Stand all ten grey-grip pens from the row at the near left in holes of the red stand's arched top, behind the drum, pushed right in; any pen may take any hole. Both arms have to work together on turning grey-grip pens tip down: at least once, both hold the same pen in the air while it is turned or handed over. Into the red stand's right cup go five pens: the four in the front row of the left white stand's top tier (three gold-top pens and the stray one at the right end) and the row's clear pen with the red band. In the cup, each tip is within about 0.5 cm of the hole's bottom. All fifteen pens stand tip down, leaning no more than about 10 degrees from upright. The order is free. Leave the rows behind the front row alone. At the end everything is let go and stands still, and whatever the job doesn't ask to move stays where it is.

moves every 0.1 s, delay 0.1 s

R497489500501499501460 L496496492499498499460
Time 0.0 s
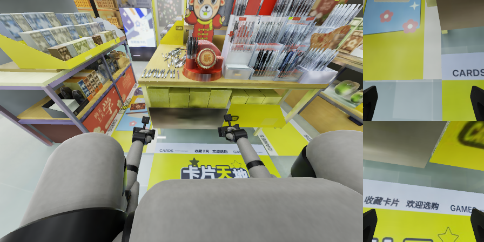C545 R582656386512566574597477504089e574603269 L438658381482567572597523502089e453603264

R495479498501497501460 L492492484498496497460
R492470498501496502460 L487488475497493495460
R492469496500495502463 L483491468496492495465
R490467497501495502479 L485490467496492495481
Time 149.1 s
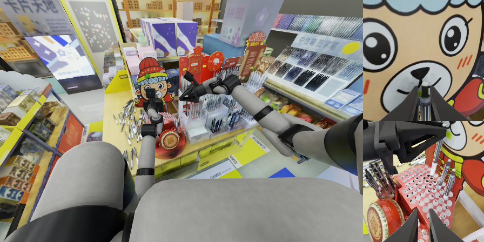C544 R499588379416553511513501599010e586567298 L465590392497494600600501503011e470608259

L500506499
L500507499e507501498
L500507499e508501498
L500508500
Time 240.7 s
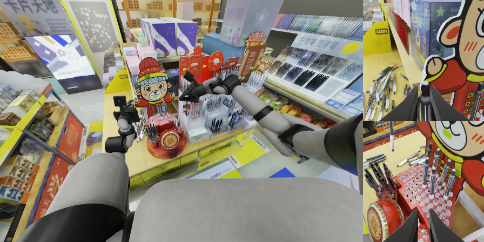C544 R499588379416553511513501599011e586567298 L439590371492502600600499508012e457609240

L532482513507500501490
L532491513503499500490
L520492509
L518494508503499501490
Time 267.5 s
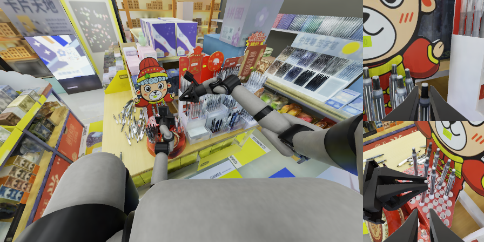C544 R499588379416553511513501599011e586567298 L481604382504484599600500496015e479611249

hold
L500496500
L500497500
L500487497
L500477494
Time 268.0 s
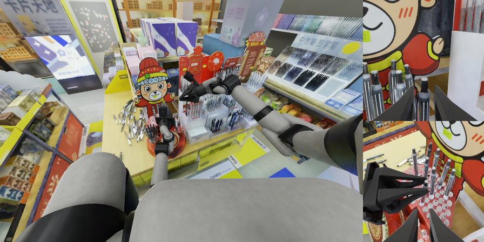C544 R499588379416553511513501599011e586567298 L481604382504484599600500496019e479611248

L488468490498500500500
L477469486496500500500
L467479486495500501500
L467492489494501500500
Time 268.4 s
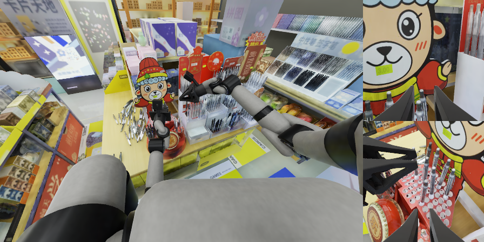C544 R499588379416553511513501599011e586567298 L474592378503486599600500497019e478611245

L467499490494501500500
L478499493496501499500
L478498493495500499500
L473501493493499499500
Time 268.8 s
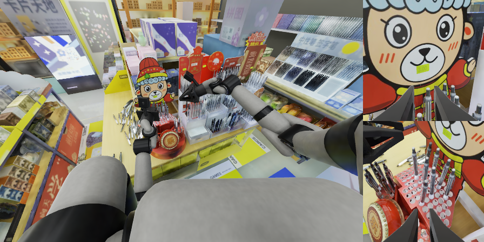C544 R499588379416553511513501599011e586567298 L462591375503493600600500497019e475612242

L463500491493498500500e485499497
L479501494495500499500e486499498
L480507496492497500500
L478514498489495499500
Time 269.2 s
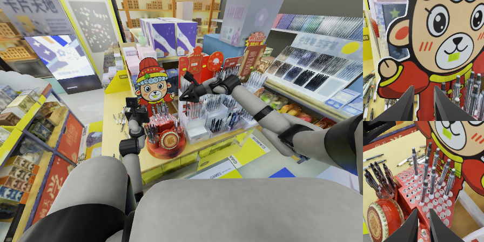C544 R499588379416553511513501599011e586567298 L450593371500503600600500500019e471612241

L472513497489493499500
L473514498489493499500
L471516498488492499500
L474515498490493499500
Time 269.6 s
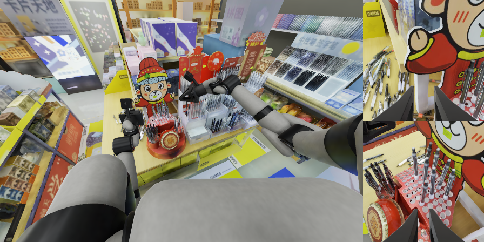C544 R499588379416553511513501599011e586567298 L440600370492519598600500508019e469611243

L475518498489494498507e488497509
L473522497486494498507e485496511
L474518498487495499505
L477517498488496498500
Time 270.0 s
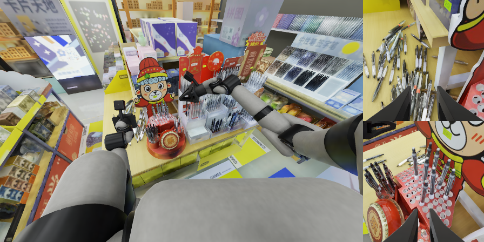C544 R499588379416553511513501599011e586567298 L429608368484535592599499517024e466610247

L476522497486496497500
L479521497488497497500
L481519497488499497500
L479522494486498497500
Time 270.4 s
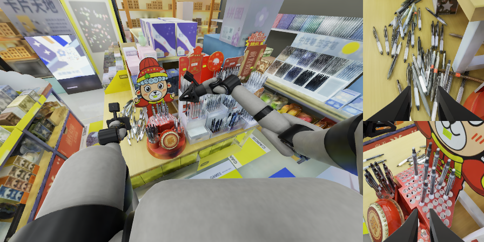C544 R499588379416553511513501599011e586567298 L420617366481552584597500523025e461609252

L479520494487498497500
L483520492488498497500
L481522488487498497500
L482524487487498496500
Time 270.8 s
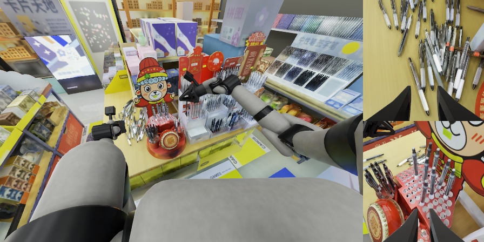C544 R499588379416553511513501599011e586567298 L412626362481567572597500526025e455606255

L483523484488498497500
L486522481488498497500
L486525477488498496500
L490516485492498497500
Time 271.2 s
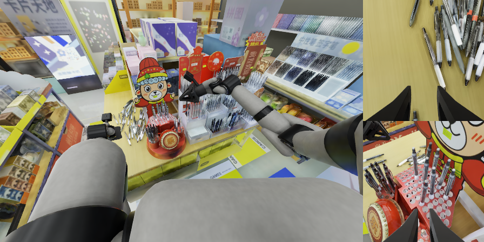C544 R499588379416553511513501599011e586567298 L405637355482579559596500529025e451604256

L491516485492498497500
L491520481490498497500
L489525475488498496500
L492517482492499497500
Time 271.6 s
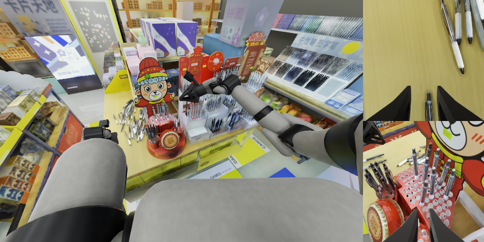C544 R499588379416553511513501599011e586567298 L401645348484586548595500532025e447603256

L492518484491499497500
L493522484489498496500
L493523484488498496500
L497512493492500497500e487490506
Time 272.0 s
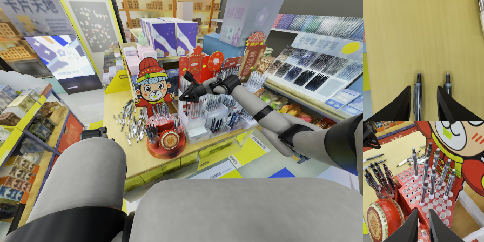C544 R499588379416553511513501599011e586567298 L397654340487593535594500534025e444601256

L497508498493500497500e486488511
L496509499491500498500
L497510500491500498500
L498506501493500498500
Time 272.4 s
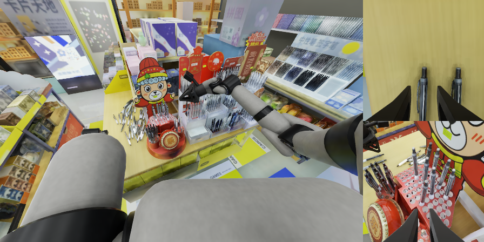C544 R499588379416553511513501599011e586567298 L397660338491597525594500534025e439597260

L497504501495499498500
L499501501497499499500
L500502501497500499500
L500504501495500499500
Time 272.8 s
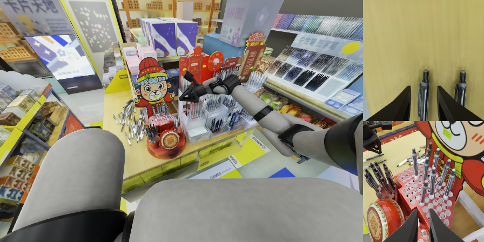C544 R499588379416553511513501599011e586567298 L396662339493598519594500535025e438594265

L499506501494500498500
L498502502496500499500
L498498503
L498497503
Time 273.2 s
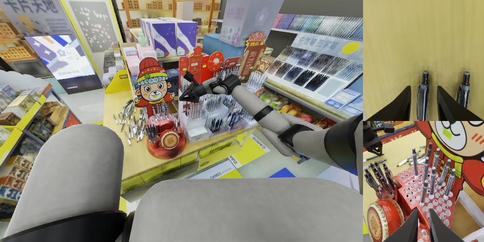C544 R499588379416553511513501599011e586567298 L396665338496599512594500535025e437591269

L499499501e496496500
L499498501
L498497501
L498498501
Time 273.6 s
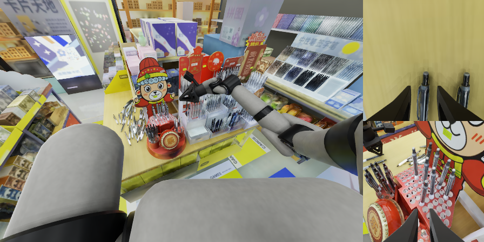C544 R499588379416553511513501599011e586567298 L396665338496599512594500535025e436590270

hold
hold
hold
hold
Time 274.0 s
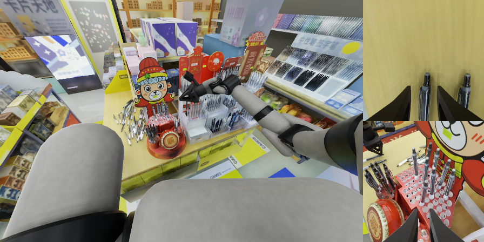C544 R499588379416553511513501599011e586567298 L396665339495599512594500535025e436590270

hold
hold
hold
hold
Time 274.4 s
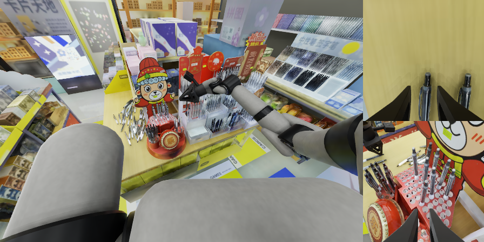C544 R499588379416553511513501599011e586567298 L396665339495599512594500535025e436590270

L502501502500502500500
L504503503500504500500
L504504502501503500500
L502504500
L501505500
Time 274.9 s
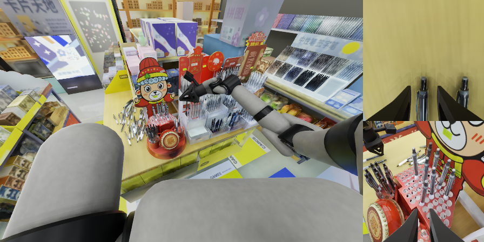C544 R499588379416553511513501599011e586567298 L396665340494599513595502531025e435590270

L502507499
L501506498
L502505500
L502504500e497496502
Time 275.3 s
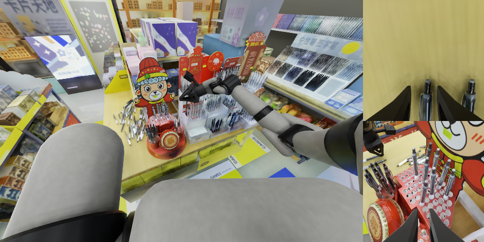C544 R499588379416553511513501599011e586567298 L395667339494599513595502532025e435590270

L502504500e497495502
L501502500
L500502500
hold
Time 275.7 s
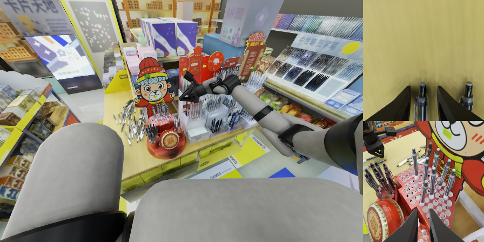C544 R499588379416553511513501599011e586567298 L396669339495599513595501532025e435589270

hold
L500502500500501500474
L500502500500501500474
L501500498500501499486
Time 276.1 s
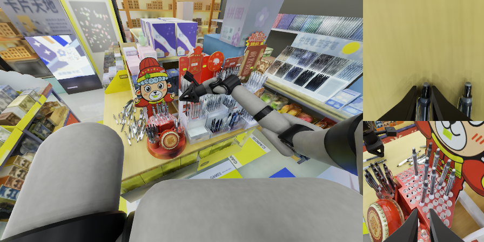C544 R499588379416553511513501599011e586567298 L397669340495599513595501531013e435589270

L501500497499500499489
L502500497499500499489
L503501498499500499489
L503501497
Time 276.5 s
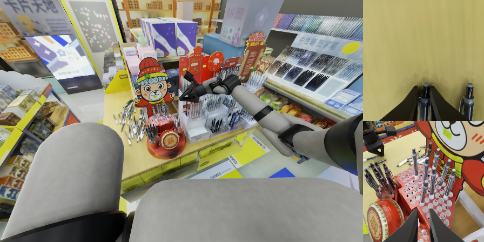C544 R499588379416553511513501599011e586567298 L396668340494599513595501531012e434589270

L503501497
L503494498503500500490
L502486500507500501490
L503476502512500503490
L505470503515500505490
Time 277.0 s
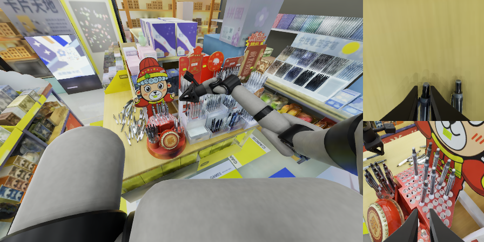C544 R499588379416553511513501599011e586567298 L397664341494598521595500530012e435592265

L514466508518501505490
L522467512518503504490
L525467515519503504490
L522464516519502505490
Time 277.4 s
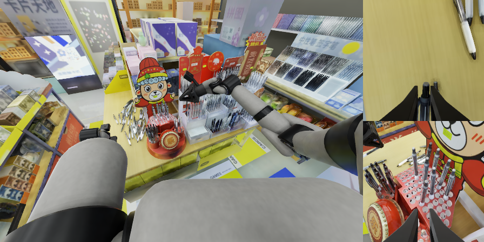C544 R499588379416553511513501599011e586567298 L402649346487589544596500527012e440599253

L520462517519502505490
L522462517520503504490
L520461516520503504490
L521462514520503503490
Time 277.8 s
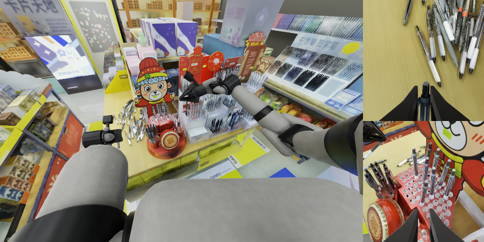C544 R499588379416553511513501599011e586567298 L410633354484572567597500523012e447604247

L522461514520503503490
L522460513520503503490
L522460513519504503490e505502487
L523461512519504502490e503501488
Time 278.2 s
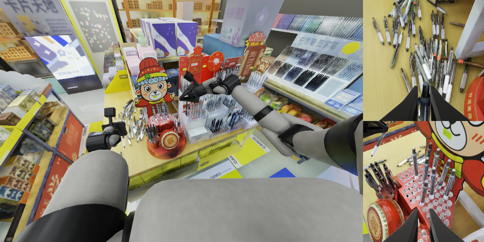C544 R499588379416553511513501599011e586567298 L419617361485550586598499518012e452607242

L523461511519505502490
L523461510520505502490
L524461510520505502490
L525461510519506502490
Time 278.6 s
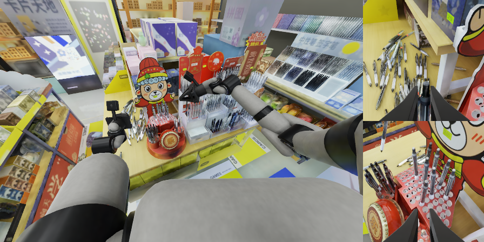C544 R499588379416553511513501599011e586567298 L428601366490524597599498510012e453608239

L529460509519505502490
L534460509519505502490
L537471505513503501490e500499501
L532482502508500502490e499499501
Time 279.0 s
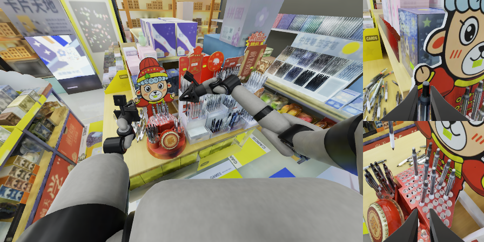C544 R499588379416553511513501599011e586567298 L441587370498500600600498502012e455608239

L534485501506500502490
L522488500504500501490
L522489501503499501490
L527490503503498501490
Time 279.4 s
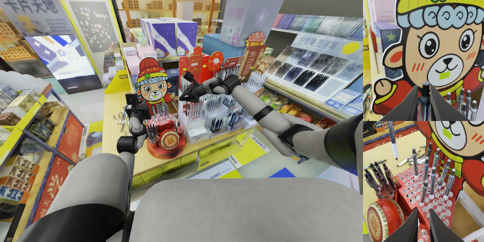C544 R499588379416553511513501599011e586567298 L454584371499494600600499501012e457609240

L538490504504500500490
L520490503503499501490e518503506
L517495507e522504508
L518501510
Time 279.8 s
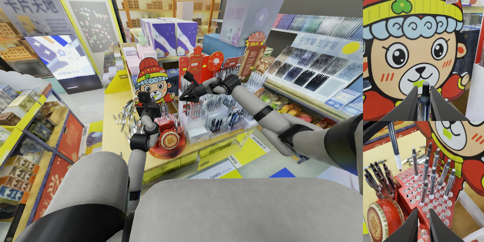C544 R499588379416553511513501599011e586567298 L465581372499490600600500501012e460609242

L523504510
L514499508
L510497506e522502506
L505501504e525503500
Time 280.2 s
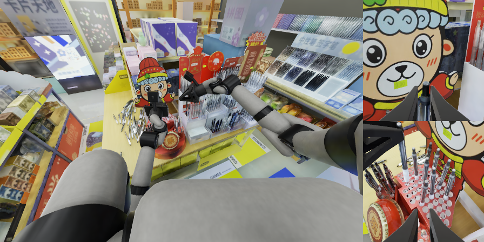C544 R499588379416553511513501599011e586567298 L473583376499491600600501501012e464610246

L501505502
L500510500
L499509500
L499507500e512501496
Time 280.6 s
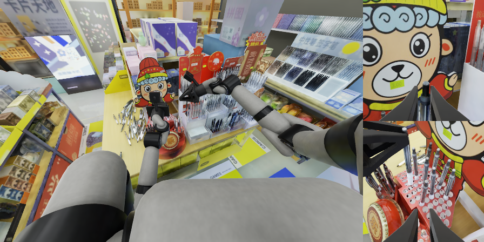C544 R499588379416553511513501599011e586567298 L474585377498491600600499502012e470611246

L499507500e515501496
L498507500
L498503500
hold
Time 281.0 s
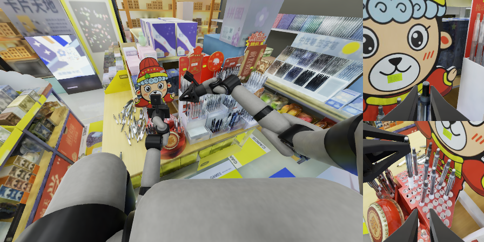C544 R499588379416553511513501599011e586567298 L474588377499491600600500501012e473611245

hold
hold
hold
hold
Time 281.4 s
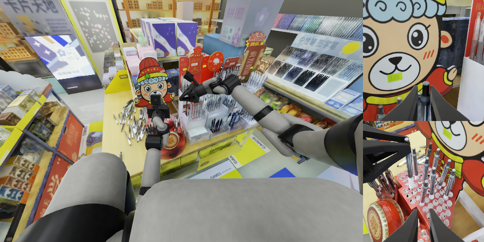C544 R499588379416553511513501599011e586567298 L474588377499491600600500501012e473611245

hold
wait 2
L500502501
L501505503
L501506503
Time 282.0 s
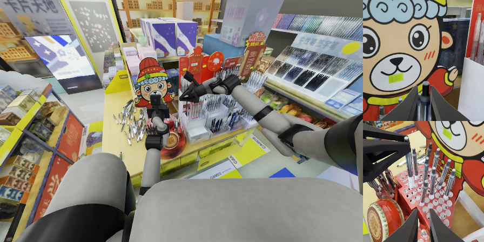C544 R499588379416553511513501599011e586567298 L474588377499490600600500501012e474611245

L500505502
L500503501e509500499
L500505501e510500499
L500507500
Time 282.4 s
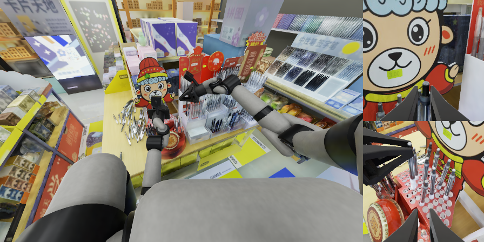C544 R499588379416553511513501599011e586567298 L474590378499490599600500501012e475611245

L500509500
L501509500
L500506500
L500506499
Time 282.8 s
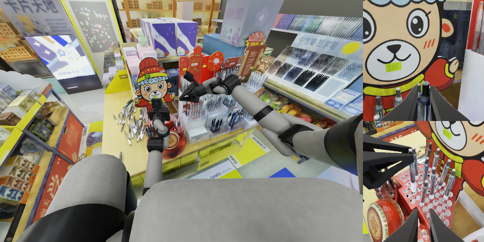C544 R499588379416553511513501599011e586567298 L474593378499490600600500501012e476611245

L500507500
L501508500
L500508500
L500506500e507499498
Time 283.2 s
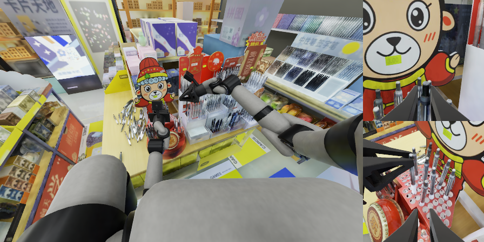C544 R499588379416553511513501599011e586567298 L474595378499490600600500501012e477611244

L500507500e507499498
L500507499
L500507500
L500507500
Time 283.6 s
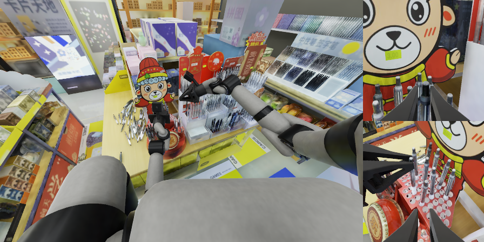C544 R499588379416553511513501599011e586567298 L474598378499490599600500501012e478611244

L501507500
L501507500
L500507500
L500507500
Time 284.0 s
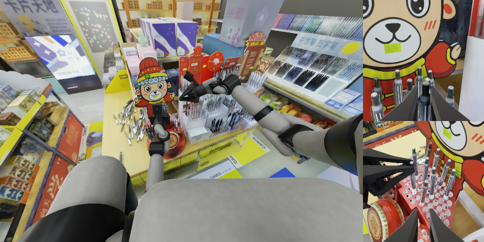C544 R499588379416553511513501599011e586567298 L474600378499490599600500501012e478611243

L500507500
L501507500
L501507500
L500507500
